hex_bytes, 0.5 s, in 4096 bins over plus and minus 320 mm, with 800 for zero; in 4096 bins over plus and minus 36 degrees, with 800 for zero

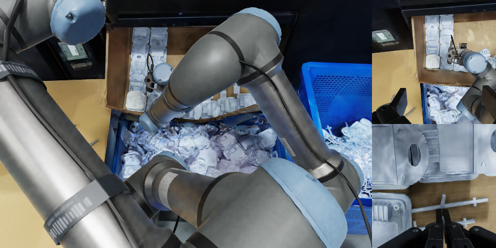R -88 913 793, 3 88 48, 15 -48 86, 3. L -233 371 532, -1 86 52, 100 3 -4, 88. Camera 856, -3 83 56, 100 3 0

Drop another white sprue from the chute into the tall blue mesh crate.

80D851731800800800FFF800800800800800800000
